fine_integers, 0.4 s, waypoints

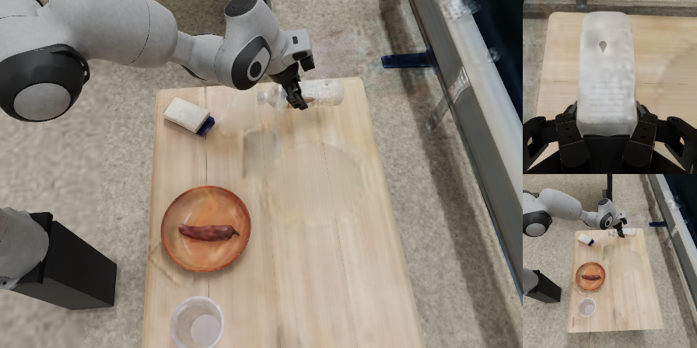R 705 329 89, 43 -1 -90, 1 -100 1, 55. Camera 558 -309 931, 3 45 -89, 100 -8 -1
70501,32938,8936,30542,236,6856,5488

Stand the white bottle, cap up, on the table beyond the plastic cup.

67669,19522,11563,28000,4262,1621,1538
